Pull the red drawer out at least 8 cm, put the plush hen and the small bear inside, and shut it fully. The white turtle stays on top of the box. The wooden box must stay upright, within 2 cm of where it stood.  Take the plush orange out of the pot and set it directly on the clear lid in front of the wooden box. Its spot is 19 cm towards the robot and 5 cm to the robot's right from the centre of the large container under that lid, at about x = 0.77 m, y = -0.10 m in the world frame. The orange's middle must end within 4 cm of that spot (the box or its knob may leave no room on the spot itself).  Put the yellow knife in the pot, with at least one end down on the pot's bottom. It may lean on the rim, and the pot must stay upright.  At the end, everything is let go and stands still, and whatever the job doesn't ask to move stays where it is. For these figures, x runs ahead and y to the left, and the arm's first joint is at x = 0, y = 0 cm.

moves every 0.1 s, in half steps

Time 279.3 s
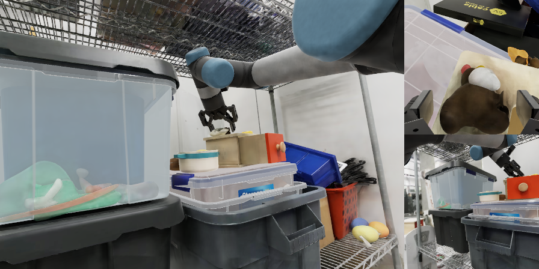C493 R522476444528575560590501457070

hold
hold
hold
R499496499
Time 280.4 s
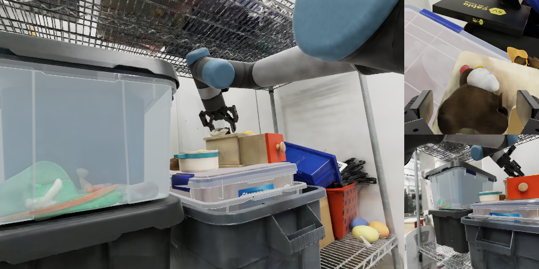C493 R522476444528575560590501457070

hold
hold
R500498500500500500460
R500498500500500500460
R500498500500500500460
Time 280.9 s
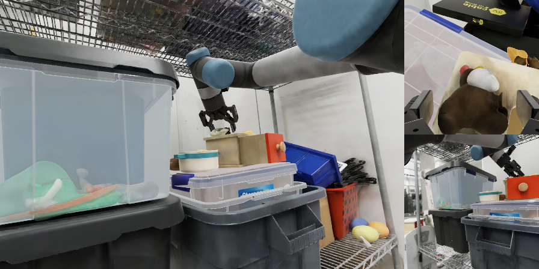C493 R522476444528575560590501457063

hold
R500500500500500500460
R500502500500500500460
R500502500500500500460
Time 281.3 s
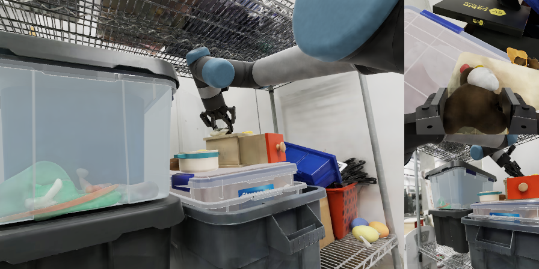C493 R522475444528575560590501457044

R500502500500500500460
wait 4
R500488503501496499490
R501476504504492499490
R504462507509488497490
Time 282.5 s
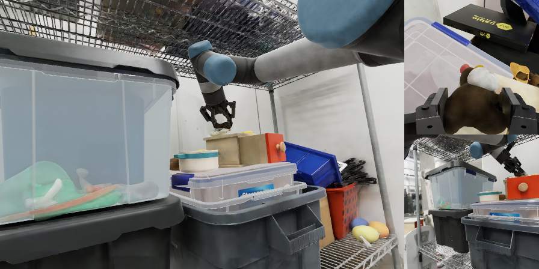C493 R522469445525572565593501463044

R507480507504494499490
R507490504
R506494503
R506498503
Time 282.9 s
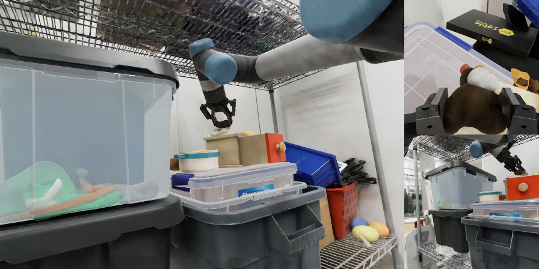C493 R522468445524571567594501465044

R506498503
R506500503
R504500501
hold
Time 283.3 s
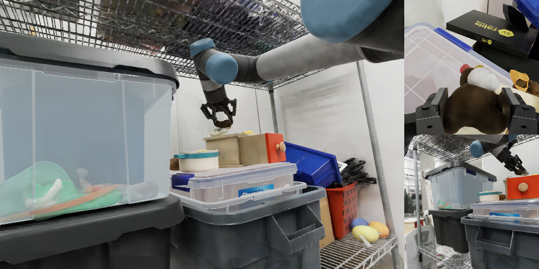C493 R523467445523571567594502466044

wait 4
R503500494499496499490
R510500487497490500490
R526502466493470499490
R544504448492452497490
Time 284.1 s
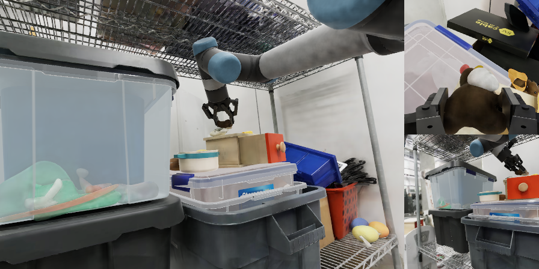C493 R524467444520572567595501470044

R564506423487432496490
R579508403484416496490
R589510391483406494490
R594512382482400496490
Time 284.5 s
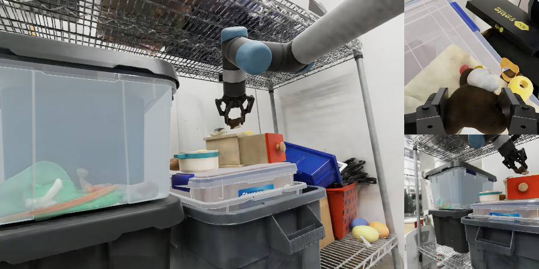C493 R532468436504575566600498496044

R596512378482396496490
R597512376482394496490
R589512385483400497490
R580514396483408497490
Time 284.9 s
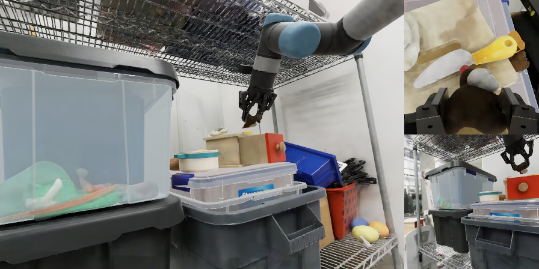C493 R543470421479581555592498539044

R557524424477428491490
R539534448472446486490
R516548476468464478490
R499556496466476474490
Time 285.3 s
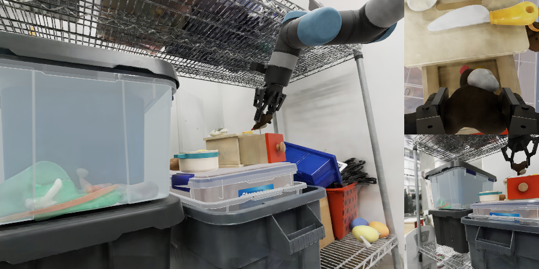C493 R550473412469587537576499565044

R490562510465484470490
R484564515464488469490
R480564517464490466490
R479562518462490464490
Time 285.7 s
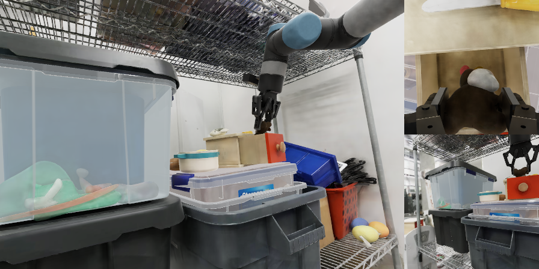C493 R549479414479595523573500569044

R479560518462490464490
R480560517462490464490
R481554515468490467490
R483548511472492471490
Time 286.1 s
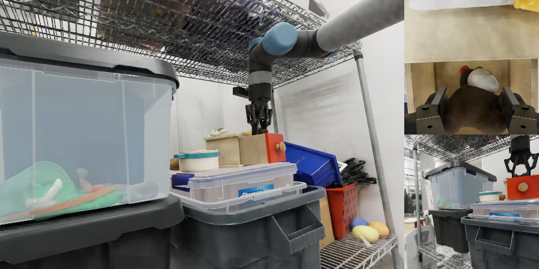C493 R547485416492599508570500571044

R486536508480494480490
R490526504487496487490
R491520503493498493490
R494514503496498496490
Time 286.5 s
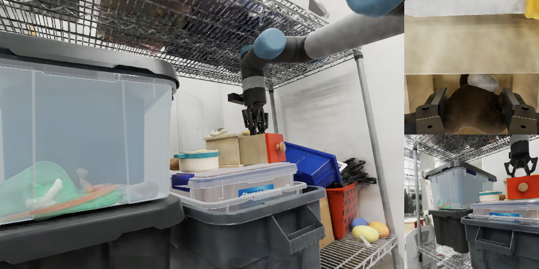C493 R546488416499600502569500573044

R496512501
R496512501
R496510501
R496508501
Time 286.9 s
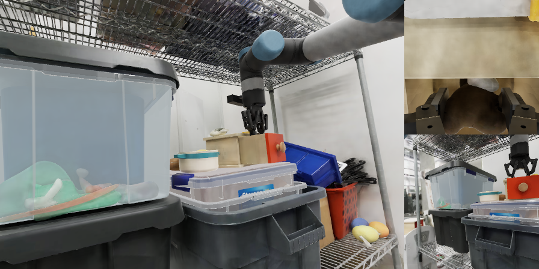C493 R546489417500600501568500573044

R499504501
hold
hold
hold
hold
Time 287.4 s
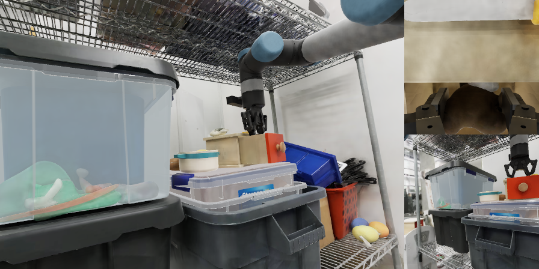C493 R546490417500600501568500573044

R500498500500500500514
R500498500500500500509
R500498500500500500509
R500498500500500500509
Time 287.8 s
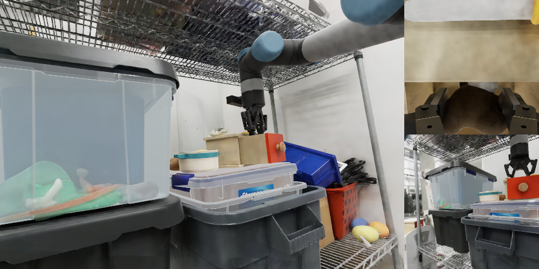C493 R546489417500600501568500573049

R500500500500500500507
hold
hold
hold
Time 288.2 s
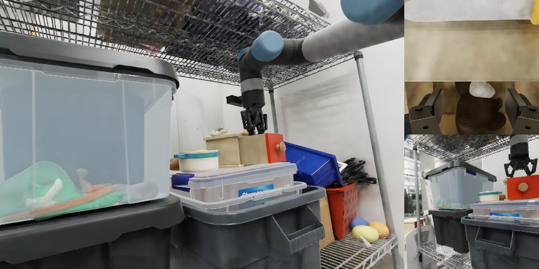C493 R546489417500600501568500573052

hold
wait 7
R504490496508502509500
R507478493515504516500
R516454487531508531500
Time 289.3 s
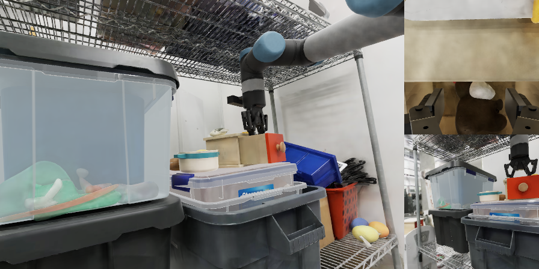C493 R546490417498600502568500573052

R524432485545512546500
R531424492552508553500
R535424502553502557500
R545428523556492560500
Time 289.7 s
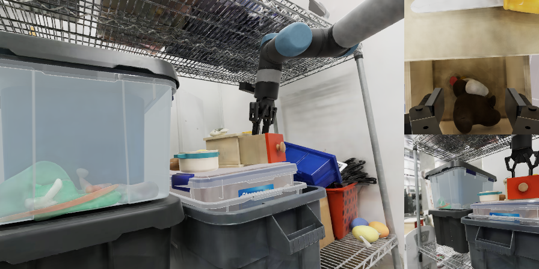C493 R549483416477595522571501570052

R553434543559484563500
R569452573559478563500
R580468596557474564500
R591496615550474560500
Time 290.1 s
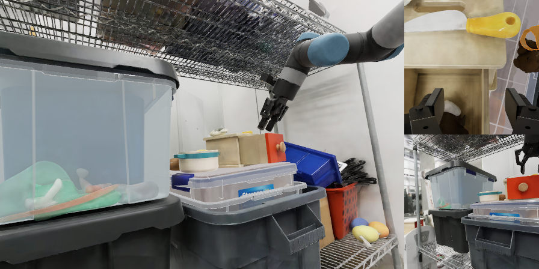C493 R554478423455581537566502575052

R596520630546472556500
R584552617538476547500
R570576600532478541500
R549578570525482531500
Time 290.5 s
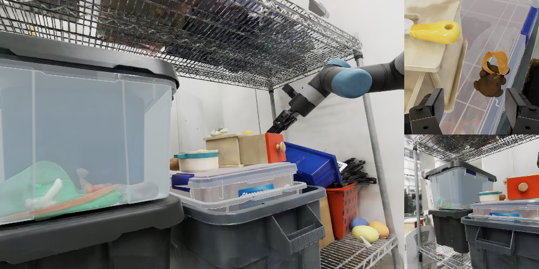C493 R565483438433559544556502583052

R532576547520486526500
R520560528514490517500
R513548519510492513500
R508532511506496509500
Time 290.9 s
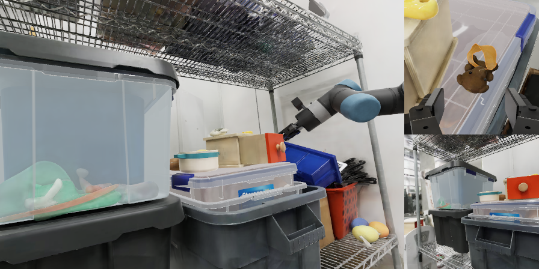C493 R568491443426550544551500586052

R504518507504498504500
R504510504
R503504503
R504502501
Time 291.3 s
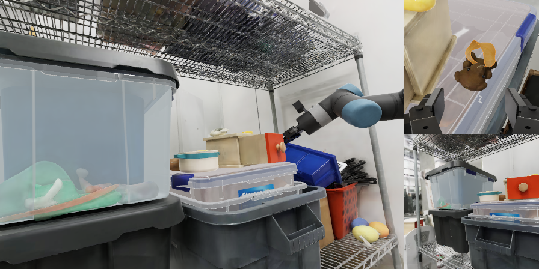C493 R568493444425549544551500586052

hold
hold
hold
hold
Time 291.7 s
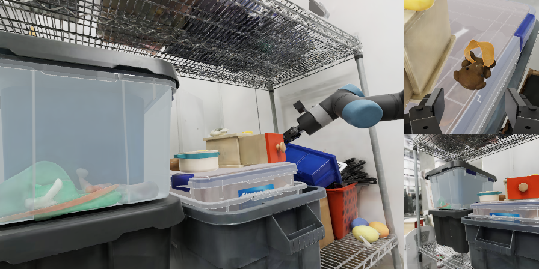C493 R568493444425548545551500586052

hold
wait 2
R490504504500498503514
R482510510503496506514
R464518521506492511514
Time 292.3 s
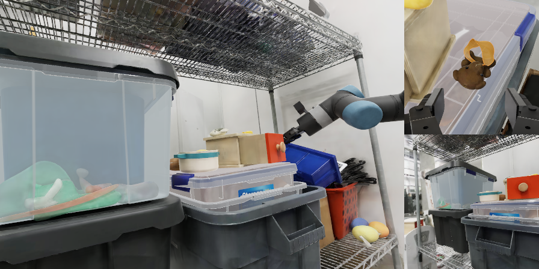C493 R568493444424548544551500586052

R450524529510490516514
R439528538513488519500
R430530540514486520500
R432530539513486519500
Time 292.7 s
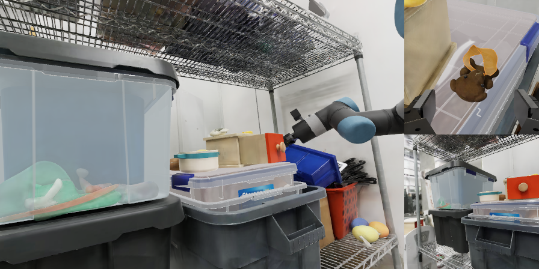C493 R563497448420541543548500588066

R435528536513486519500
R443524531510490513500
R450520524508492509500
R456516521504494504500
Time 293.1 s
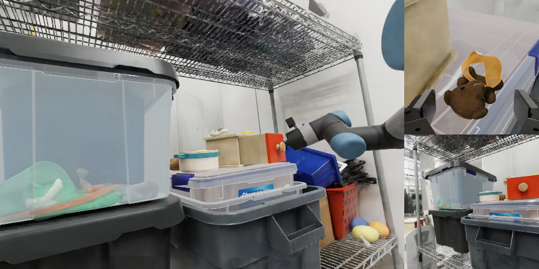C493 R556501452415534541543500590066

R459514518
R463512514
R466510514
R474506508
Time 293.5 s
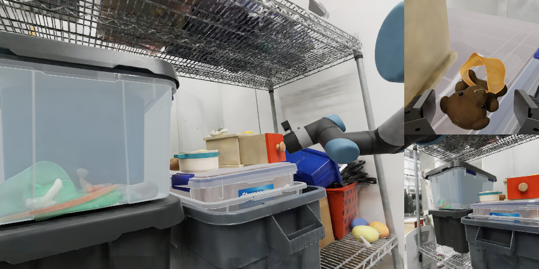C493 R552503454414533540542500591066

R480502505
R486500503
R490498501
R493498501
